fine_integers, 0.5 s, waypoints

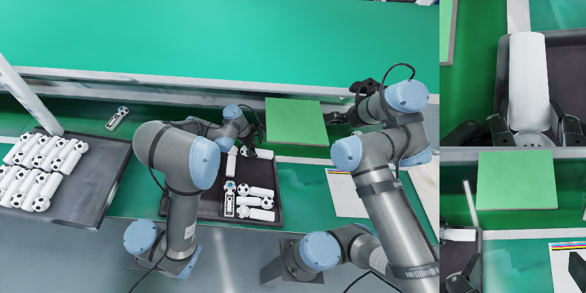R 382 -363 418, 48 1 -88, -1 -100 -1, 87. L 477 -117 65, -1 -45 -89, -100 4 -1, 42. Camera -181 36 1039, 57 2 -82, 7 -100 2
38234,-36340,41798,-30326,184,-7821,8708,47658,-11698,6467,19189,-19958,4657,4237

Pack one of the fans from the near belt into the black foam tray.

38235,-36340,41799,-30325,183,-7822,8715,47656,-11706,5631,19190,-19947,4649,206
